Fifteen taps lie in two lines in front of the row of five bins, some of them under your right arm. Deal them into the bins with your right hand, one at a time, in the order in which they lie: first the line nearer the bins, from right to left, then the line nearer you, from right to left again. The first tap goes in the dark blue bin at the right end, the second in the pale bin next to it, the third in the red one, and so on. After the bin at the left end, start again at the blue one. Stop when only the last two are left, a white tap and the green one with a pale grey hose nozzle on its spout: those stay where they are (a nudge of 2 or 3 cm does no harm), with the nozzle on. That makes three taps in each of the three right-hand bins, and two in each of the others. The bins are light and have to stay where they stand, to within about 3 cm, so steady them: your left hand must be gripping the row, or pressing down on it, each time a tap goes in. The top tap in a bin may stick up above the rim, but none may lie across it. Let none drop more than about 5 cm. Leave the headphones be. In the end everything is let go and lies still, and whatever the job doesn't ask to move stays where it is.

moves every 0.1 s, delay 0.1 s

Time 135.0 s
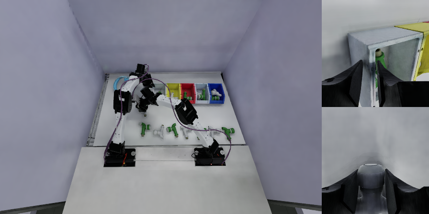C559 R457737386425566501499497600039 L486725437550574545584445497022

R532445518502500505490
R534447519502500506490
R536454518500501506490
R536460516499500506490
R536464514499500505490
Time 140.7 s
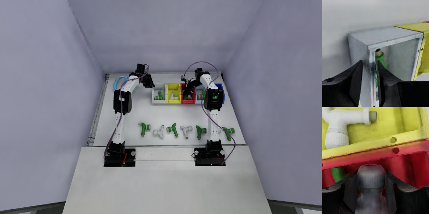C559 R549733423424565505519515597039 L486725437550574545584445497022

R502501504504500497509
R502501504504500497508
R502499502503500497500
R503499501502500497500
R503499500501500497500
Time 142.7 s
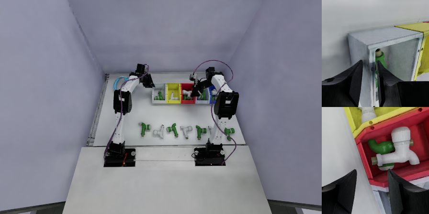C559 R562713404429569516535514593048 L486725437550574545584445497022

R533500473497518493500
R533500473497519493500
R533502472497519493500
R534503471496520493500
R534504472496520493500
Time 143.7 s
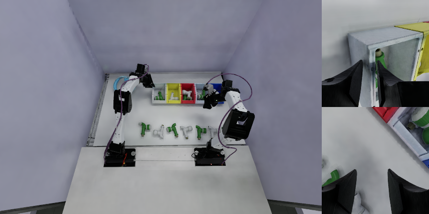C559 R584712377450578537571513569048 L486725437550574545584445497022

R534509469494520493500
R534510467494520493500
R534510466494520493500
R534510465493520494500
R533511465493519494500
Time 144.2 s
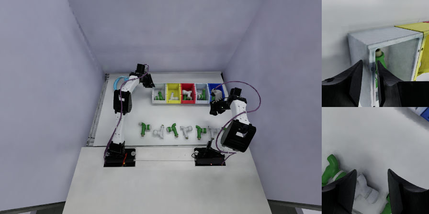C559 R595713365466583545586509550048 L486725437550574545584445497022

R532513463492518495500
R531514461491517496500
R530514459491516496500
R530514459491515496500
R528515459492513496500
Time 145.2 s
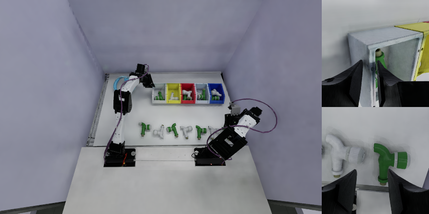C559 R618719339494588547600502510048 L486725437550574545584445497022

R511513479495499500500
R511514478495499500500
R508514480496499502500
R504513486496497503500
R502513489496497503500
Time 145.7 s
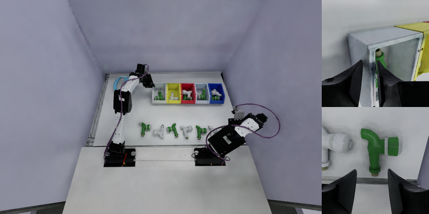C559 R624722332498589545600498507048 L486725437550574545584445497022

R499514492497497504500
R499515493497498504500
R500515493498499504500
R501515494498499503500
R502513496
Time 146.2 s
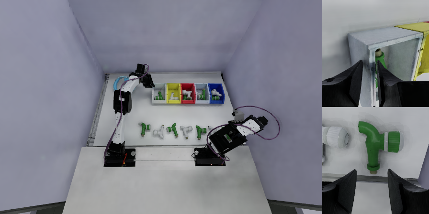C559 R625725329497590544600500509048 L486725437550574545584445497022

R501510498
R500508499
R500507499
R499507498499500503500
R499506498499500503500
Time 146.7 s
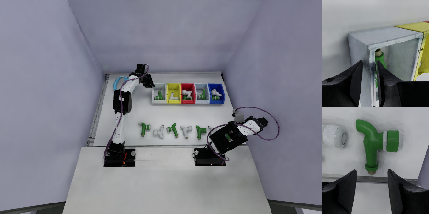C559 R625726329497590544600499509048 L486725437550574545584445497022

R498506498499500503500
R498503500
hold
hold
hold
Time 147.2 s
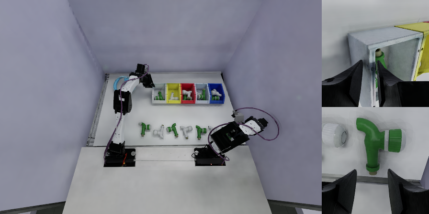C559 R625727328495590543600501509048 L486725437550574545584445497022

R503508501501500499500
R506517502502500498500
R506526502
R506530502
R506525502501500497500
R506520502501500497500
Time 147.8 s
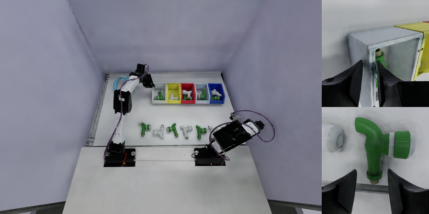C559 R624736328493590543600503509048 L486725437550574545584445497022

R506513502
R504510502500500498500
R503506501500500499463
R503503501500500499463
R501502500500500500474
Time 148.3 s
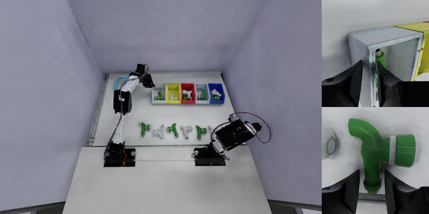C559 R625741328495590543600501509032 L486725437550574545584445497022

R499502499499500501483
R499502499499500501483
R499502499499500501483
R499493500
R498483500
R495475503
R494467507
R491461513500501499490
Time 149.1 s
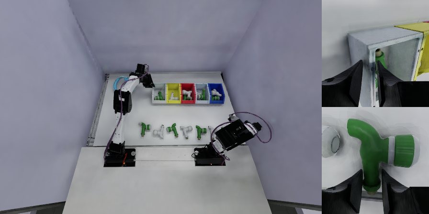C559 R623739328492590542599504510028 L486725437550574545584445497022

R487459518
R480462521500504500490
R476465522499506501490
R474468523498507501490
R475470524498509501490
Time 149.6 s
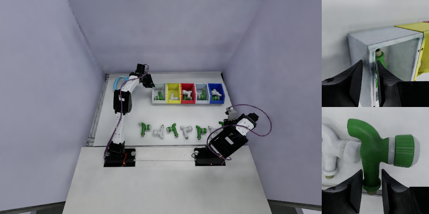C559 R615728336490590543599504514028 L486725437550574545584445497022

R476471526498510500490
R477472527499511500490
R478473529499511499490
R478473530500511499490
R478474531501511498490
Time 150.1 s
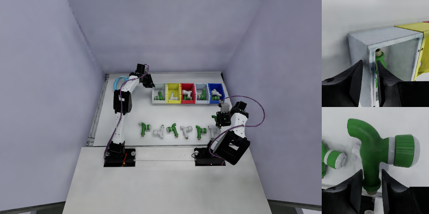C559 R602722346486591540599509514028 L486725437550574545584445497022

R478476533501512499490
R479478534501512499490
R479478537502512498490
R479477540504511498490
R478477542505511498490
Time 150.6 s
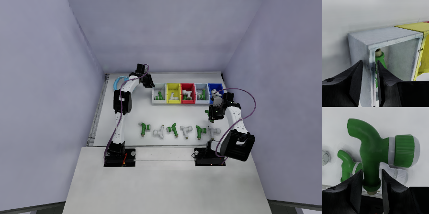C559 R590718355485592535599512511028 L486725437550574545584445497022

R478477544506511498490
R478477545506511498490
R476477546507511499490
R475477546507510499490
R474478546508510499490
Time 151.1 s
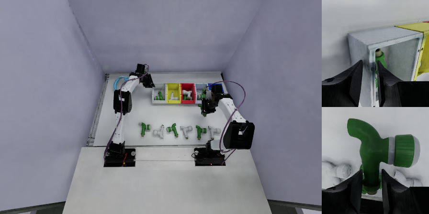C559 R578716366485593533599514507028 L486725437550574545584445497022

R474478546508510499490
R473479546508510500490
R473478547508509500490
R472479547508509500490
R471479547508509500490
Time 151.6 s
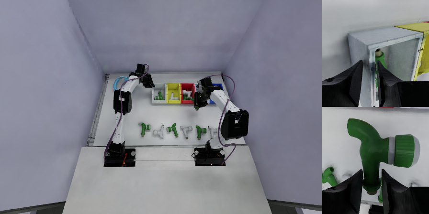C559 R565714378484593532599516503028 L486725437550574545584445497022

R470480545508509500490
R470480544507508500490
R470481542507508500490
R470481542506508500490
R471483539506508500490
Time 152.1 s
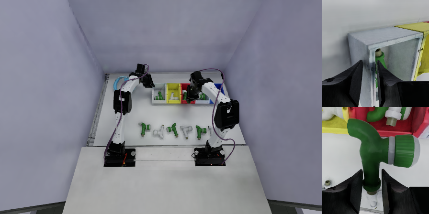C559 R552713392482592534598519500028 L486725437550574545584445497022

R471483539505508500490
R471484537505508500490
R470484538505507500490
R470485537505507500490
R471486535505507500490
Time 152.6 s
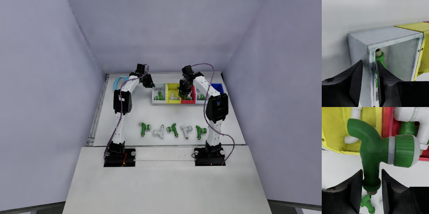C559 R539713405481592535598521497028 L486725437550574545584445497022

R481486525505507499490
R484487522505506499490
R487487520504506498490
R486485523505506498490
R488486520505505498490
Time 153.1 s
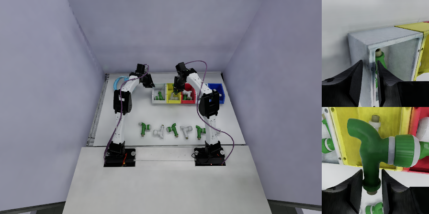C559 R530714414480592534597523495028 L486725437550574545584445497022

R491489514505505498490
R493488511505505498490
R494487512505505498490
R494486514506505498490
R494487514506505499490
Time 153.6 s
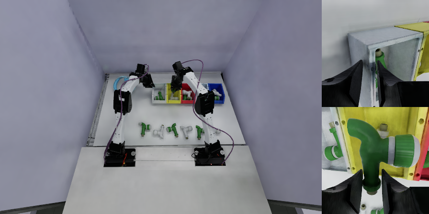C559 R526716418480592534597523494028 L486725437550574545584445497022

R495488512506505498490
R495487512506504498490
R496485511506504498490
R498484509506504498490
R500484507506504498490
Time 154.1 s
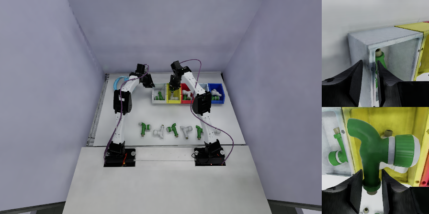C559 R524717420480592534597523493028 L486725437550574545584445497022

R501484507506504498490
R501483508507504498490
R500484507506504499490
R500488505505503499490
R500491503503502500490
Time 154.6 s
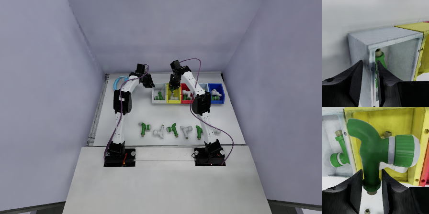C559 R524715421483592537597521491028 L486725437550574545584445497022

R501493503
R500493502
R500493502
R500495501
R500495501
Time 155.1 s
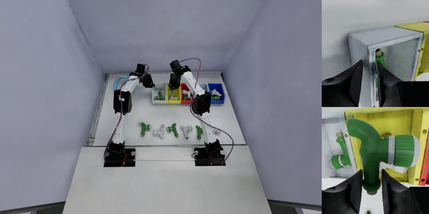C559 R524714422484591538597521490028 L486725437550574545584445497022

R501497500
R501498500
R500498499
R500498499
R499498499
R500498499
R500498499
R500498499
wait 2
R499503499
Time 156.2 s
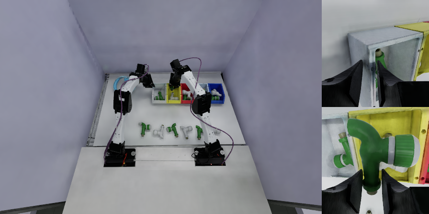C559 R524713422484590539597522490028 L486725437550574545584445497022

R499503500
R499503500
R499502500
R499502500
hold
hold
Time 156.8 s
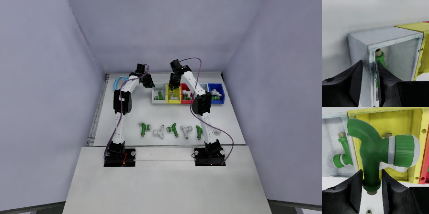C559 R524713422484591539597522490028 L486725437550574545584445497022

hold
R498508503501498500490
R497514505502497501490
R497525504502497501490
R497529505503498501490
R497527506504498501490
R497524508505499501490
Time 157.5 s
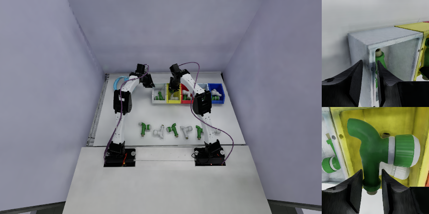C559 R524724420484592535597521491028 L486725437550574545584445497022

R497519508505499501490
R498515506504499501490
R499509505504499501490
R500506503503499501490
R500503501502499500514
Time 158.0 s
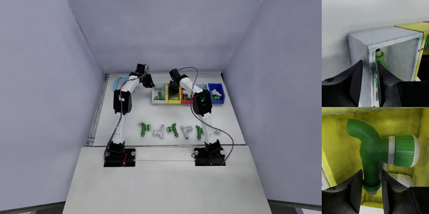C559 R524734420483591537597521491028 L486725437550574545584445497022

R500503500501499499509
R500504500500499499508
R501504499
R501504499
R501504499
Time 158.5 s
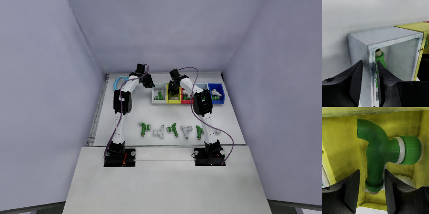C559 R524733421483591539597522492037 L486725437550574545584445497022

R501494499
R502483499
R502469498
R502457498
R505460493
R510468486498499498500
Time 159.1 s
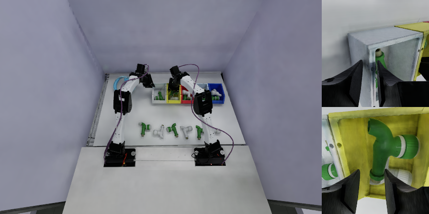C559 R523725423482590541597523492037 L486725437550574545584445497022

R517480475495499497500
R521482470496499497500
R527484464496499497500
R531485463497499497500
R533487466498500497500
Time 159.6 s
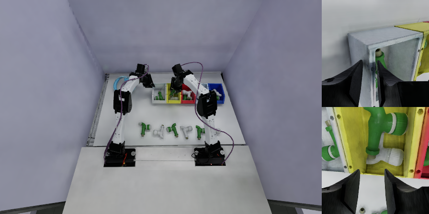C559 R528717413484591537598521492037 L486725437550574545584445497022

R533490469
R532494469500500497504
R532497468499499497505
R531498469499499497507
R532499469499499496500
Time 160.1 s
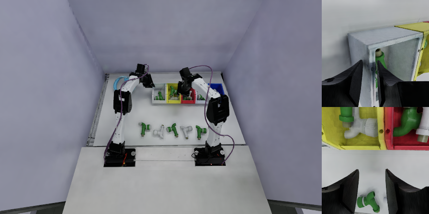C559 R540712398486593535598518492041 L486725437550574545584445497022

R532500468499500496500
R532501467499500496500
R533502467498500495500
R534504468498500495500
R534505467498500495500
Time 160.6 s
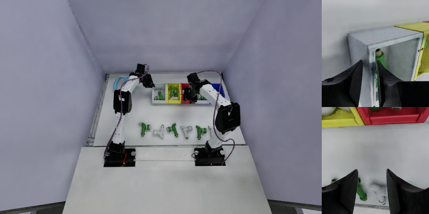C559 R551711384488593535598515492044 L486725437550574545584445497022

R535508465497500494500
R534508465497500494500
R534507466497499494500
R535509465496499494500
R536510463495499493500
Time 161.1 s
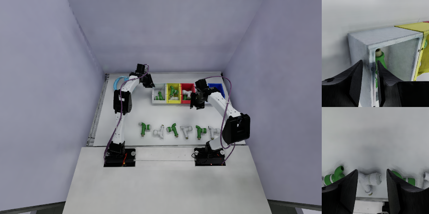C559 R562711371491593535599513491044 L486725437550574545584445497022

R535512460494499493500
R535513458493499493500
R535514457493499493500
R535514457492499494500
R534515457492499494500
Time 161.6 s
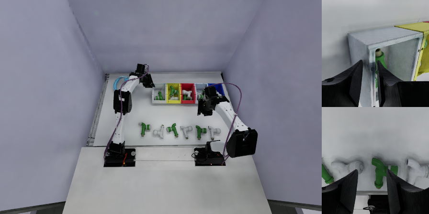C559 R574712358495593536599508491044 L486725437550574545584445497022

R533515457491499495500
R531517456491498495500
R530518455491497496500
R529520455491497497500
R525520458491496498500
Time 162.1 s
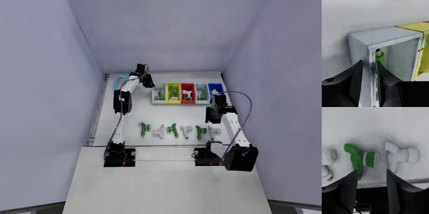C559 R587716345502594535599502488044 L486725437550574545584445497022

R517516467491495499500
R511517472491494501500
R508517476492495502500
R507518477492496502500
R505516479493496502500
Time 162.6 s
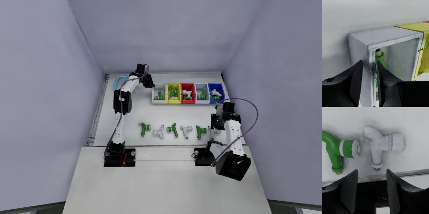C559 R595720335505594533599499488044 L486725437550574545584445497022

R501512485494496503500
R499513488494497503500
R498513490494497504500
R497515491494498504500
R498514492496499503500
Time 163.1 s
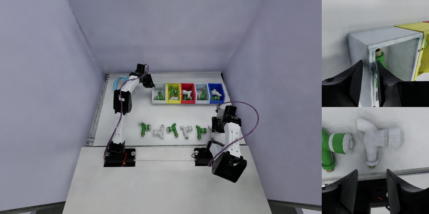C559 R597723331505595531599498490044 L486725437550574545584445497022

R499514494496499503500
R499513495497499503500
R499510496497499503500
R498508497497499503500
R497506497496499503500
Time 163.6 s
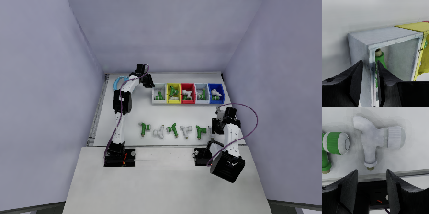C559 R597727330505595531600498490044 L486725437550574545584445497022

R497505497496499503500
R497505496496499503500
R497505496496499503500
R497504496497500503500
R497504497497500502500
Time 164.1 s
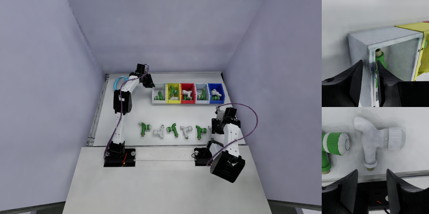C559 R597727331504595531600499491044 L486725437550574545584445497022

R498503497
R498501498
R499500498
R499500498
R499500498
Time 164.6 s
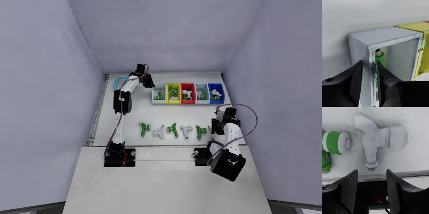C559 R597728330503596529600500491044 L486725437550574545584445497022

R499500498
R499500498
R499500499
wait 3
R501508501501501500500
R501517501503501499500
R501526502
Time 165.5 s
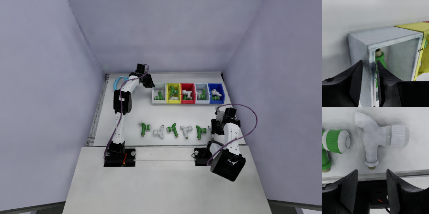C559 R596729329502596528600501491044 L486725437550574545584445497022

R502529505503500499500
R503524509505500498500
R504519511505501498500
R504514509504500498500
R503511508503501499500
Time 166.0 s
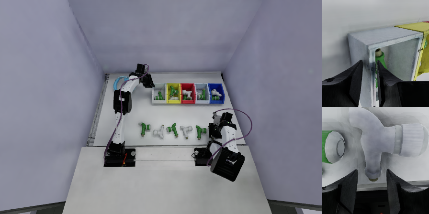C559 R595739326501597526600501491044 L486725437550574545584445497022

R503506508503501499466
R503503507503501499466
R502500507504501499476
R502500506503501499485
R502500506503501499485
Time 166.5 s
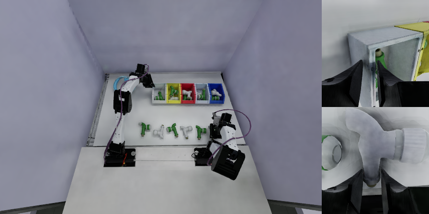C559 R595741327501597526600501491027 L486725437550574545584445497022

R502501505502501500484
R502490506
R502480506503501499490
R500469508503500499490
R498460510
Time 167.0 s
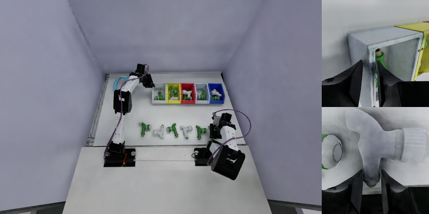C559 R595741326501597525600501491027 L486725437550574545584445497022

R494457515504501500490
R489460516503501501490
R482464518501503503490
R478466521501504503490
R475468526502505503490
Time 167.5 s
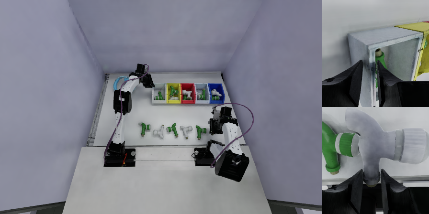C559 R591728332498596529600503495027 L486725437550574545584445497022

R474471528502506503490
R474473531503507503490
R474473534504508503490
R474474536505508503490
R473475538505508504490
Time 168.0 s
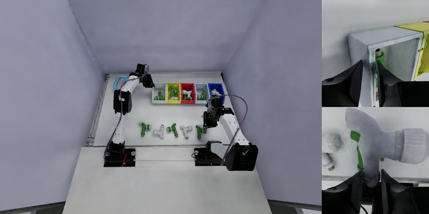C559 R578721341491596526599510496027 L486725437550574545584445497022

R472476540506508504490
R471477543508507504490
R469478544509507505490
R468478545509506505490
R468478547509506506490
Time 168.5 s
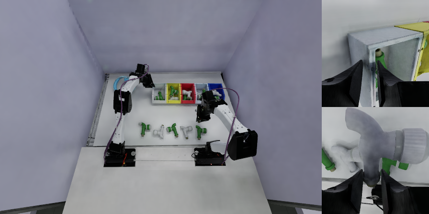C559 R567716351487596525598515492027 L486725437550574545584445497022

R466478548509506507490
R465478547509505507490
R464478546509505508490
R463478546510504508490
R462479546510504509490
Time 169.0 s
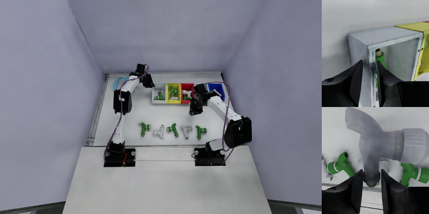C559 R555714364483595527597521489027 L486725437550574545584445497022

R461479546509504510490
R460479546509504510490
R459479546509504510490
R459479545509503510490
R458478545509503510490
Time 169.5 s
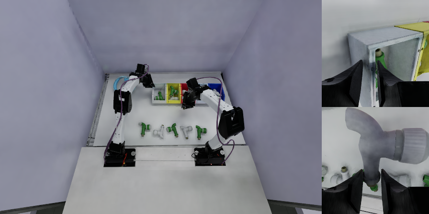C559 R542712376477592530595528487027 L486725437550574545584445497022

R459478546509503511490
R459479546509503511490
R458479545509503511490
R458480545509502510490
R457479544509502510490
